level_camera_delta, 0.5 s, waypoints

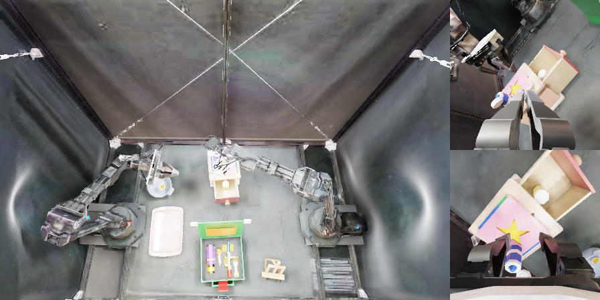R 22 1072 438, -14 98 14, -65 2 -76, 43. L -184 1004 376, 94 34 -4, -29 71 -64, 0. Camera 1248, 2 90 43, 100 -2 0

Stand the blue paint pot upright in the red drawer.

R488467550500431515501 L500500500500500500500
